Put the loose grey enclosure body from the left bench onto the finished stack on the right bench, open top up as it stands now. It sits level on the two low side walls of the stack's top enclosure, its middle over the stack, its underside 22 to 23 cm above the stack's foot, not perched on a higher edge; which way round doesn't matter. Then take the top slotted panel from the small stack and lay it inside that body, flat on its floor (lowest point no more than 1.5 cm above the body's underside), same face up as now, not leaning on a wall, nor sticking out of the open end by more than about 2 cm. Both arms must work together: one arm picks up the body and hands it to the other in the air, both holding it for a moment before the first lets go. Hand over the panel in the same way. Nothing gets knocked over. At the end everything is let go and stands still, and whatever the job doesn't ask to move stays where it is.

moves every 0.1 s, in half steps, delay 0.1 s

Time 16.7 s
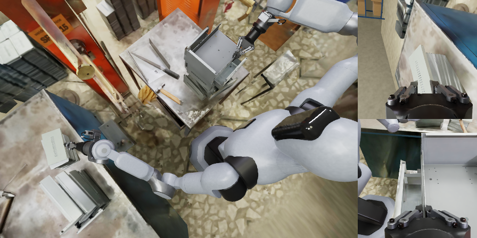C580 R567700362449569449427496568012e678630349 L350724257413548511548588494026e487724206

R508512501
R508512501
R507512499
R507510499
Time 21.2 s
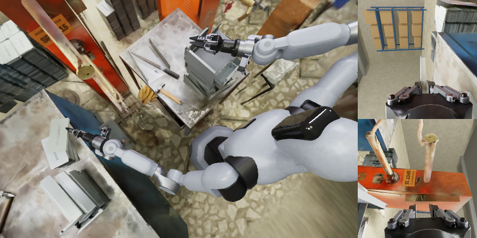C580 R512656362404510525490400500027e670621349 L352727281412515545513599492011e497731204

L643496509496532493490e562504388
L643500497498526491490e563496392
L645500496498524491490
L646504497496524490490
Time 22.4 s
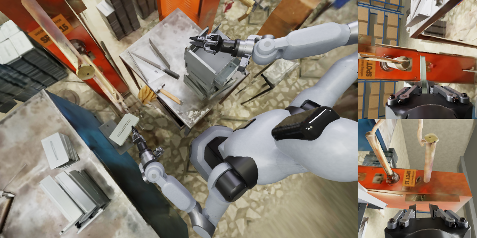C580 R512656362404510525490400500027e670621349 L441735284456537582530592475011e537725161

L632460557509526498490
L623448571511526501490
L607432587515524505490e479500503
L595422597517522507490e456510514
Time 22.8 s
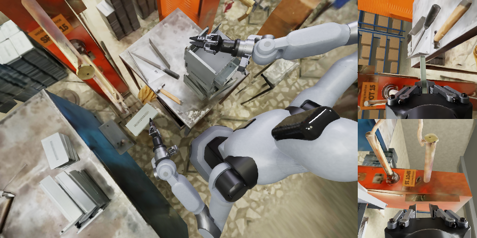C580 R512656362404510525490400500027e670621349 L465727297471531590527593476011e540724160

L583412605518522511490
L575408607520520511490
L568402605519518510490
L566398604519516510490
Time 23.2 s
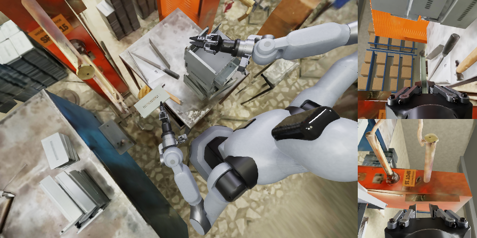C580 R512656362404510525490400500027e670621349 L480711318482519596518597484011e529729169

L560386596518512511490
L555380590515506508490e412530609
L547366581514500507490e407522628
L546360574512498508490
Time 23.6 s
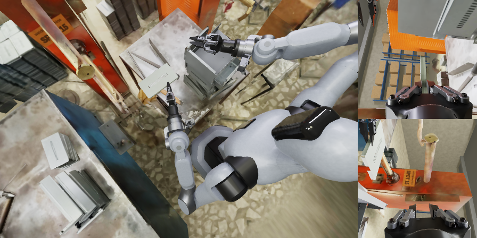C580 R512656362404510525490400500027e670621349 L490690336484510598514599492011e513735191

L541354565514496507490
L538354559512494505490
L529382546508494503490
L523408536508496503490
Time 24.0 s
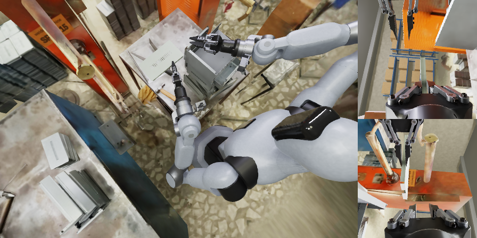C580 R512656362404510525490400500027e670621349 L496664348478504598511599499011e500735219

L510454521
L504482507e501498523
Le507504505
L496498498
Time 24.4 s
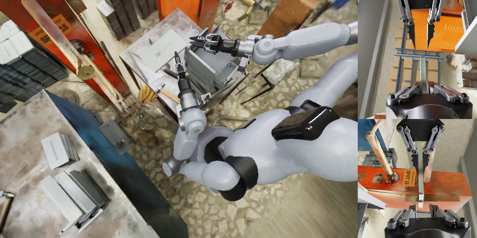C580 R512656362404510525490400500027e670621349 L498659350478502597511599501011e496733229

L496498498
L496496498
L497496500
hold
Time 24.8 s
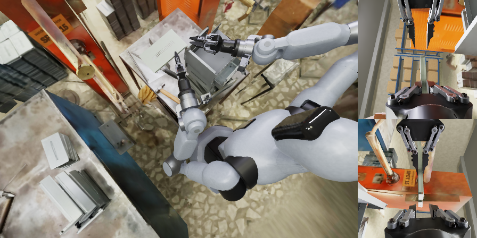C580 R512656362404510525490400500027e670620349 L497659350477502597511599501011e497733230

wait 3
R484500503
R468500509
R452502515
R445504519501500502500
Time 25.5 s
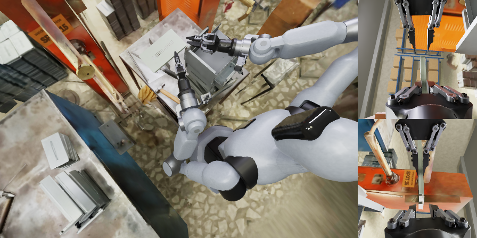C580 R506656364403509524490400500027e664618351 L497658350477502597510599501011e496733230

R452504515
R465504515
R482500507500500500472
R495500504500500500472
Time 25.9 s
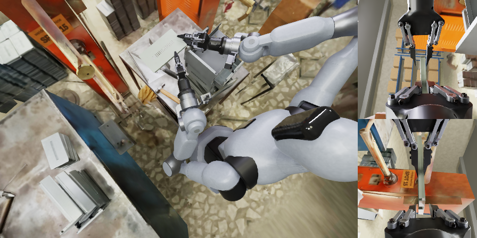C580 R499657366403509524491400499018e655616353 L497658350477502597510599501011e496733230

R500500500500500500482
hold
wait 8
L500500500500500500516
L500500500500500500516
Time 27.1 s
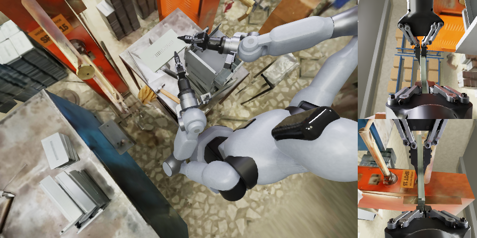C580 R499657366403509524491400499003e655616354 L497658350477501597510599501012e496733230

L500500500500500500513
hold
hold
hold
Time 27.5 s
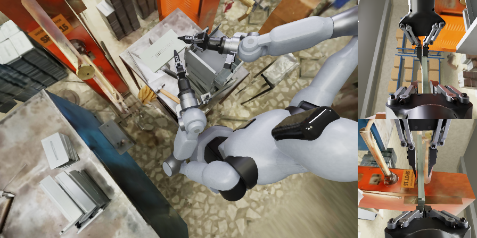C580 R499657366403509524490400499003e656616354 L497658350477501597510599501025e497733228

hold
L504502483
L508502467
R534502515 L504500444500508500500
R567508529500498503498 L501500428500514500500e521516429
R606516549498500507498 L483496422501516502500e525516420
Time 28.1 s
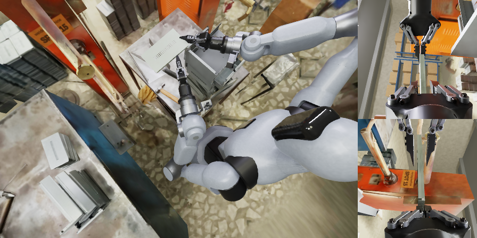C580 R505657368403508523492400499003e665621351 L499659341484502599511599500025e498734221

R627522554498500507498 L480496425500520500500
R635524560497500505498 L470496441500512500500
R635520560495498507498e641706433 L475498459501506502500
R635516563497500508498e609776418 L486504481
